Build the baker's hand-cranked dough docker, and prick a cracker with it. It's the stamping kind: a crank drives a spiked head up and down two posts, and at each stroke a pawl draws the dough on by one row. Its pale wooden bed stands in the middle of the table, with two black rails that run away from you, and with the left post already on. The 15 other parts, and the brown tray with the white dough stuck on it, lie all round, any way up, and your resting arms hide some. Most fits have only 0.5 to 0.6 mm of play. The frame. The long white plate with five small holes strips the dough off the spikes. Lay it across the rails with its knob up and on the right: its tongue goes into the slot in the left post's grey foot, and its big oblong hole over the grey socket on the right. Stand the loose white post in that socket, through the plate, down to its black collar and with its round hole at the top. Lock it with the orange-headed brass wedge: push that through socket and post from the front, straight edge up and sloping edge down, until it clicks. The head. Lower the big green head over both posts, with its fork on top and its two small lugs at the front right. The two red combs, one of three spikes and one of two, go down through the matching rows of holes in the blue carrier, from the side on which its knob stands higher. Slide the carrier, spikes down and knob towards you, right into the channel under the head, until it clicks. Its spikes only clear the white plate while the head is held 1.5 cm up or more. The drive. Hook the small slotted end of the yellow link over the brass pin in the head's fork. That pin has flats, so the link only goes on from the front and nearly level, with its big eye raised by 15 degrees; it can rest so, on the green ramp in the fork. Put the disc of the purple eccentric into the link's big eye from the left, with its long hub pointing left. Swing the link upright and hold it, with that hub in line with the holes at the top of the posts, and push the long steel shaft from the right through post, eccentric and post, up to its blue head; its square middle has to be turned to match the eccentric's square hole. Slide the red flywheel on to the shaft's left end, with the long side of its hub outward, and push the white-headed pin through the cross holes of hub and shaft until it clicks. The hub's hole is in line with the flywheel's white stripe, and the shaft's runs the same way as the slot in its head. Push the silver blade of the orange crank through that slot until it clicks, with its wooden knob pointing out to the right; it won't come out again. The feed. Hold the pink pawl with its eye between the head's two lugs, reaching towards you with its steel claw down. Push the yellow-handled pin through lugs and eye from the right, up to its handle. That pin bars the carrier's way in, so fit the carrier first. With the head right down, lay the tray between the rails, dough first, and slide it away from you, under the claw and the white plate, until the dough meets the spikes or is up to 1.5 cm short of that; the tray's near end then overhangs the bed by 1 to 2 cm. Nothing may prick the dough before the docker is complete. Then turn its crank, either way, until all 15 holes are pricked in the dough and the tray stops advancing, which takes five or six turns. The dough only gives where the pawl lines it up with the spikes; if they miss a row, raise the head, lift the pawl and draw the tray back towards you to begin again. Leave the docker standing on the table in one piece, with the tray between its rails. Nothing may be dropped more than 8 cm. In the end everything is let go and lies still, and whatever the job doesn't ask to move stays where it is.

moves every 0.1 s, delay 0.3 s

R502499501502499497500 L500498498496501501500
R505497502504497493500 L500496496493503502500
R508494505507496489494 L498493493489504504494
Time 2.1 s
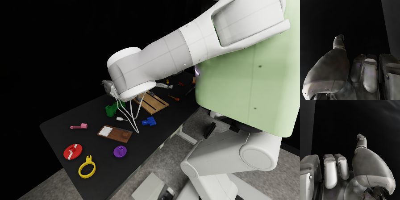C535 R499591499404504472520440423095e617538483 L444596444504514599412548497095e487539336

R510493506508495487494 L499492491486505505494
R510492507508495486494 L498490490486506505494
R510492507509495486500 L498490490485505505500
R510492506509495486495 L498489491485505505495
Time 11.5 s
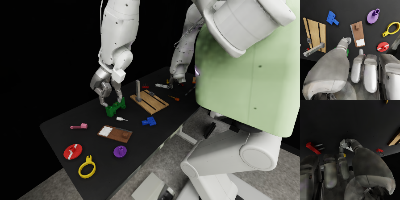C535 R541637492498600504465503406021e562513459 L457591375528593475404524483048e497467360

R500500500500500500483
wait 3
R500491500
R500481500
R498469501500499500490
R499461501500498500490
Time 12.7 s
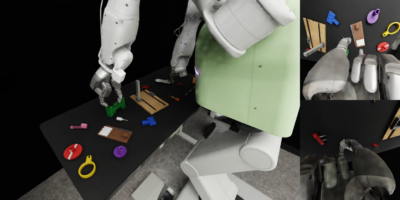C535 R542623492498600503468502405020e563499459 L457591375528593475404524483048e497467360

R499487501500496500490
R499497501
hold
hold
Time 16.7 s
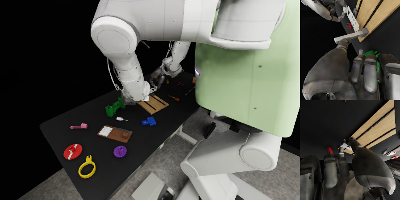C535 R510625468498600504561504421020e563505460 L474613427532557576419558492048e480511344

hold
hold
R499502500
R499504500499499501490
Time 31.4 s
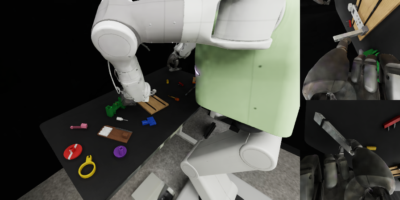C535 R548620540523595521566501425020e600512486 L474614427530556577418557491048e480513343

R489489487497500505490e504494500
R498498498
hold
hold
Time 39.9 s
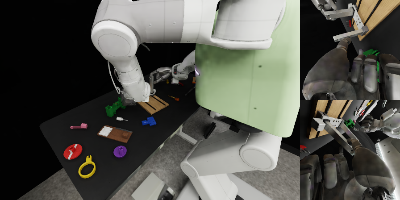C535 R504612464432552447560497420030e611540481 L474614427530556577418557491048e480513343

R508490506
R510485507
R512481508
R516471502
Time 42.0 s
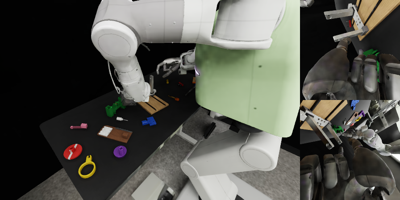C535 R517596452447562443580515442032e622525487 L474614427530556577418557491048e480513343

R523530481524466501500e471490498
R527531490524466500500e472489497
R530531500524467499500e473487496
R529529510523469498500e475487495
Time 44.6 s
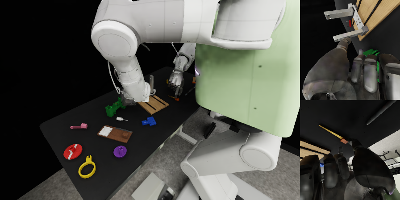C535 R546632451503600494566502575032e589516482 L474614427530556577418557491048e480513343

R500504499
R500503499
R500503500
R499503500
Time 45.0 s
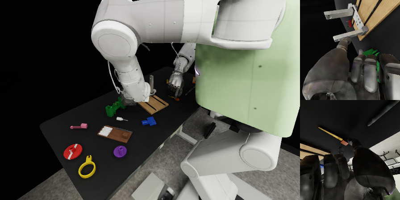C535 R546634451503600494567502575032e589518481 L474614427530556577418557491048e480513343

R499503500
R500504499
R500504499
R500503500
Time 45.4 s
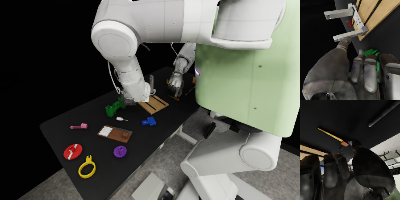C535 R546635451503600494567502575032e589519481 L474614427530556577418557491048e480513343

R500503500
R500503499
R500502499
R500502500
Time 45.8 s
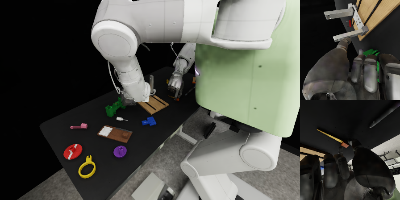C535 R546637451503600494567502575032e588520481 L474614427530556577418557491048e480513343

hold
R500501500
hold
hold
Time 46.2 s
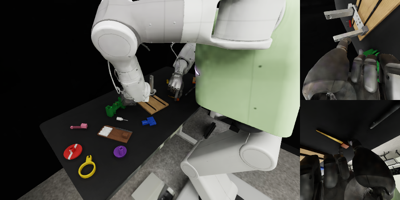C535 R546638451503600494567502575032e588521481 L474614427530556577418557491048e480513343

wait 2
R500500498500500501488
R500500497500500501488
R501501498500500500485
R502501498500500500490
R501501499500500500486
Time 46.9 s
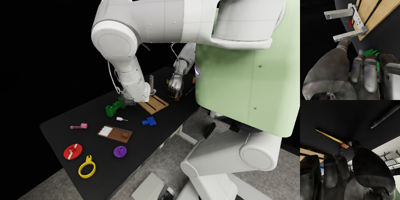C535 R546638450502600494566503575026e588521480 L474614427530556577418557491048e480513343

R501501500500500500489
R501500500500500500489
R500500501500500500490
hold
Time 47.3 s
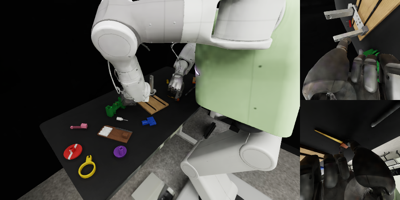C535 R546638450501600494566504575014e588521480 L474614427530556577418557491048e480513343

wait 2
R501491500
R501481500
R499470502
R498462502
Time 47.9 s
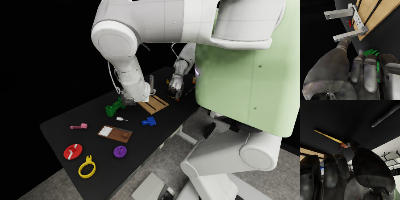C535 R547637450501600494566504575013e589520481 L474614427530556577418557491048e480513343

R497459504
R498460505
R498468505
R498475504e502477498
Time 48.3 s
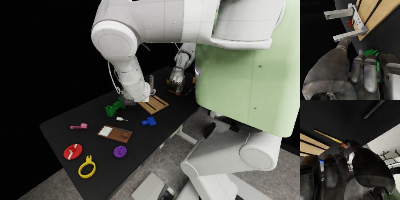C535 R547624449502600494566503575013e592510483 L474614427530556577418557491048e480513343

R498487502e497486497
R497497501
hold
hold
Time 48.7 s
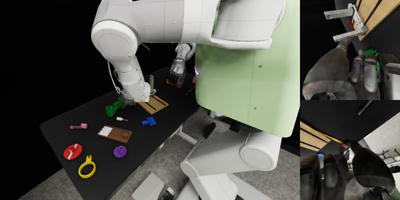C535 R546612451502600494566503575013e595499484 L474614427530556577418557491048e480513343

hold
R492496498500500502490e500500500
R473485494498499508490e502501501
R451470491495498517490e505503502
R437454490494497523490e506504503
R431440492494497526490e507505503
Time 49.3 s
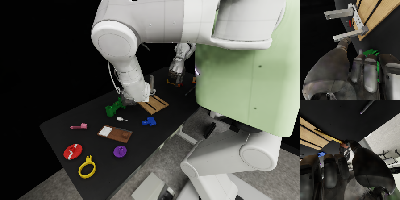C535 R542609450498600493566506575013e595499484 L474614427530556577418557491048e480513343

R433431496494497527490e508505503
R442428501495498527490e508505503
R455432505496499524490e508504503
R468444506497500518490e507503502
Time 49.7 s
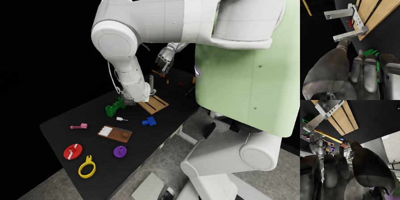C535 R514587446464592483555535576013e598500485 L474614427530556577418557491048e480513343

R483466505499500511490e504502501
R495489502500500504490e502501501
hold
hold
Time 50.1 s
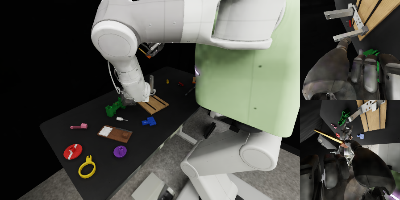C535 R496560447437575478539555574013e601502486 L474614427530556577418557491048e480513343

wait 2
L501500500500499498500e500501499
L505502501501494493500e500505495
L510504502501487487500e500511491
L514505501501482481500e501515486
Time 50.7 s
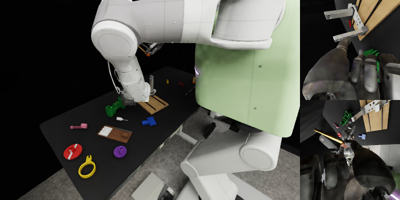C535 R496559448436573478538556574013e601502486 L474614427530556577419558490048e480513343

L516504500501479475500e502518481
L518503498501477471500e503519477
L519500497501475469500e504520475
L519496496501476467500e506519473
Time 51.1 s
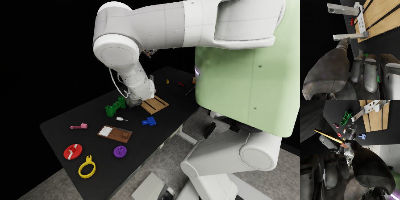C535 R496559448436573478538556574013e601502486 L479615428525547584438575476048e480518339

L518491495502477466500e507517472
L516486495502478467500e508514471
L513482495502481469500e509511473
L509480495503484472500e509508474
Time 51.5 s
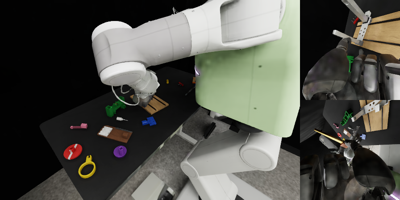C535 R496559448436573478538556574013e601502486 L487613427512536593493593465048e482526328

L506479495504487475500e508505477
L504480495503490480500e507503481
L502484497503493486500e505502486
L501491498502496492500e503500492
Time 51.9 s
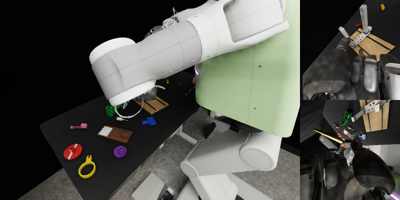C535 R496559448436573478538556574013e601502486 L492605426501528596544586474048e486530317

L500496499501498497500e501500497
hold
hold
hold
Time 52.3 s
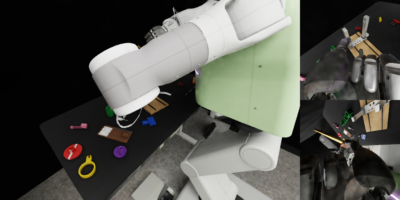C535 R496559448436573478538556574013e601502486 L493599424497525597560578482048e488531312

hold
L504499502500500497500e500502501
L516497507502499490500e502508502
L530493513504498482500e506516502
L540487517506497474500e510523502
L545481519508496466500e514528501
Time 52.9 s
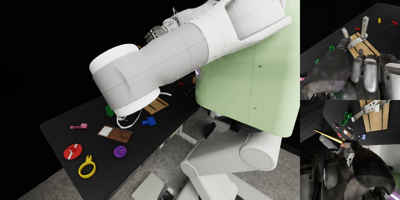C535 R496559448436573478538556574013e601502486 L494599425498524597564575483048e488533312

L544472519510494461500e519531500
L536464518512492458500e524533497
L523459514513490456500e529533494
L507458508513488456500e533531491
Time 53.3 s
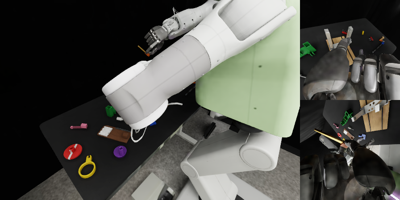C535 R496559448436573478538556574013e601502486 L511591433500513599591541494048e493542312

L491461501514487458500e535528489
L478467494514486462500e535523488
L471475488512486467500e534518487
L469484485510487473500e530513489
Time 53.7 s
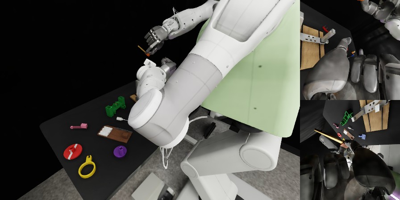C535 R496559448436573478538556574013e601502486 L517572438486496599596475512048e506556309

L474492486507490480500e522508491
L485496490504494489500e513504494
L495499496502498496500e505501498
hold
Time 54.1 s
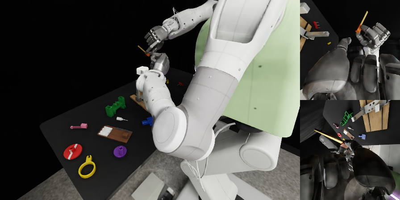C535 R496559448436573478538556574013e601502486 L505562433463490592570432521048e519563305

hold
hold
hold
L497499505500500499483
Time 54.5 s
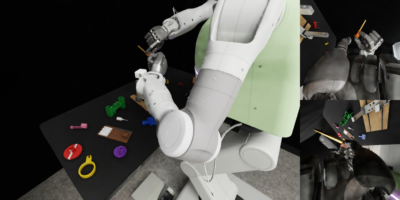C535 R496559448436573478538556574013e601502486 L502561432459491591565427522048e521564304

L495499510501500499483
L495498511
L495498510
L497499506501500499500e507507508
L497499505e508508509
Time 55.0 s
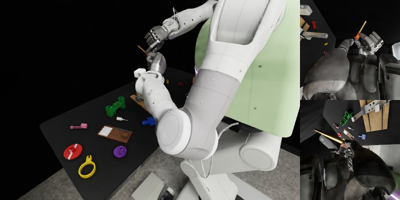C535 R496559448436573478538556574013e601502486 L501561434459490591564426521030e521565306

L496500507
L496499507
L497499507501500499500
L497499506
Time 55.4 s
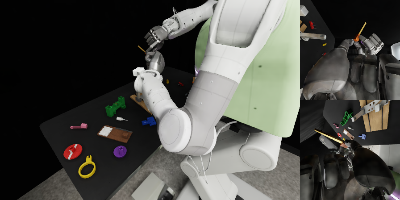C535 R496559448436573478538556574013e601502486 L499561437459490591563425520030e522567310

L497499505
L497500505
L499500503
L499500502
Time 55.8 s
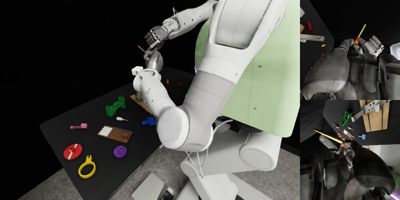C535 R496559448436573478538556574013e601502486 L498560440459489590563425520030e522568313

L499500503
L499499504
L498500504
L498500503
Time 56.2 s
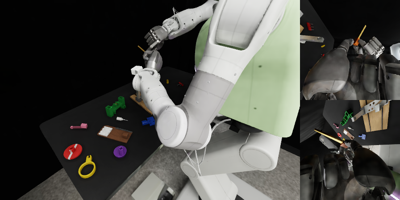C535 R496559448436573478538556574013e601502486 L497560441459489590563425520030e521569315

L499500502
L500500503
L499500503
L498499503
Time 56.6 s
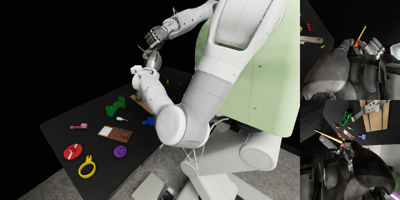C535 R496559448436573478538556574013e601502486 L496560443459489590563425520030e521569316

L499499502
L500500501
L500501502
L500501503501501500489
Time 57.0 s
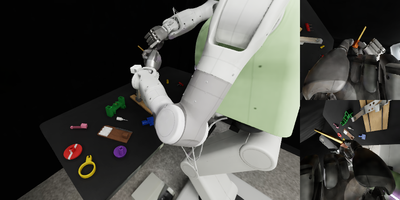C535 R496559448436573478538556574013e601502486 L496560444459489590563425520030e520569317

L501501503501501500489
hold
L501500501500500500491
L501501501500500500491
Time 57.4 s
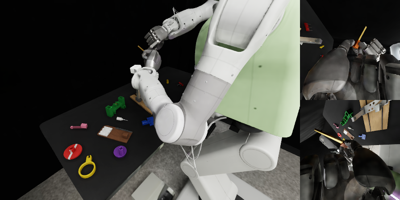C535 R496559448436573478538556574013e601502486 L496560445459489591563424519022e520569318

L500501501499499500490
L500500501499500500491
L500500500500500500491
L500501500500500500491
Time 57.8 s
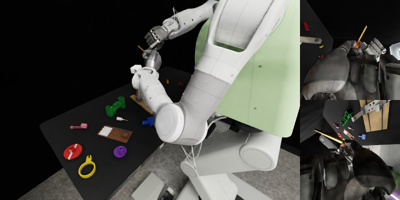C535 R496559448436573478538556574013e601502486 L496560445459489591562424519012e520570319

hold
hold
hold
hold
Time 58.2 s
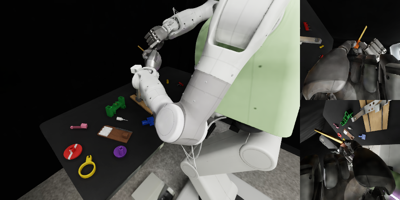C535 R496559448436573478538555574013e601502486 L496560445459489591562424519012e521570319

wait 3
R500499501500500500514
R500499501500500500510
R500499502500500500513
R500498504500500500510
R503495504500500500505
R506493504
R509490504
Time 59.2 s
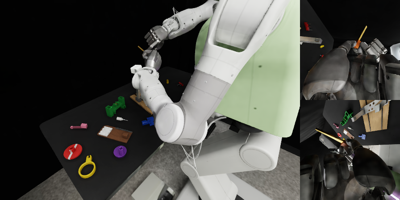C535 R496558448436573478538556574024e601502486 L496561446459489591562424519012e520570319

R511488505
R510488506
R510488505
R508491504
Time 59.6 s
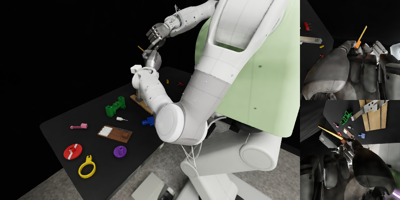C535 R499555449436573478537556574026e605500487 L496560446459489591562424519012e520570319

R505494504
R503498502
hold
hold
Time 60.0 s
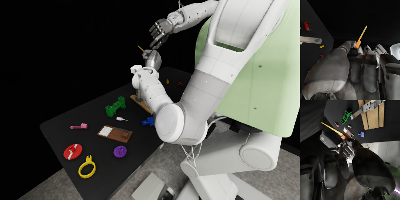C535 R502550451435573478537556574027e609498488 L496560446459489591562424519012e520570319

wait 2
L507511504496500502491e500500501
L526540514486502506491e501501503
L546572519475504511491e502502505
L556590513469505514491e502502506
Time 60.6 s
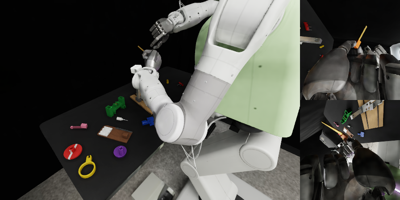C535 R503550451436573478538556574027e610498488 L497561446459490591563425520012e521570319

L556590503470505516491e502502506
L546574495475505515491e502502505
L528545493484503509491e501501503
L510515497495501503491e500500501
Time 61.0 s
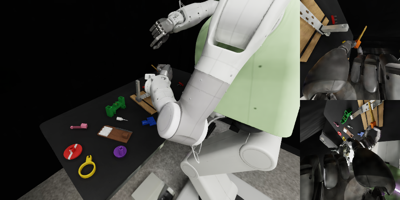C535 R503550451436573478538556574027e610498488 L517594452464519591576450541012e521570321

L501502500
hold
hold
hold
